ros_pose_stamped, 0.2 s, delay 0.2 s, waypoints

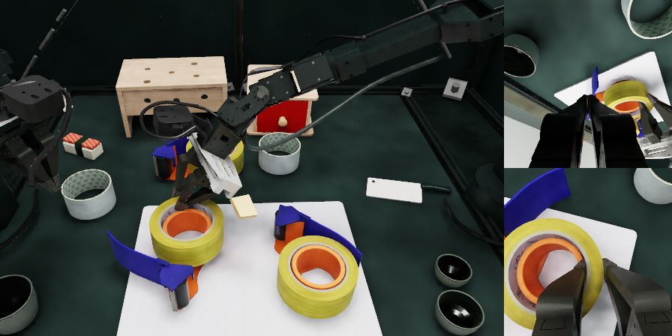R -35 105 67, -23 62 -75, 94 33 -1, 16. L -79 267 144, -24 -37 -90, 84 -54 0, 0. Camera -502 23 510, 77 -5 -63, -5 -100 2
right_pose: {position: {x: -0.0347, y: 0.1053, z: 0.0668}, orientation: {x: -0.544, y: -0.761, z: -0.200, w: 0.292}}
right_gripper: {position: 0.0165}
left_pose: {position: {x: -0.0786, y: 0.2672, z: 0.1438}, orientation: {x: 0.854, y: 0.468, z: -0.200, w: 0.108}}
left_gripper: {position: 0.0000}

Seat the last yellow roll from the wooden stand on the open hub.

right_pose: {position: {x: -0.0369, y: 0.1045, z: 0.0722}, orientation: {x: -0.542, y: -0.760, z: -0.202, w: 0.295}}
right_gripper: {position: 0.0000}
left_pose: {position: {x: -0.0787, y: 0.2673, z: 0.1433}, orientation: {x: 0.854, y: 0.469, z: -0.199, w: 0.107}}
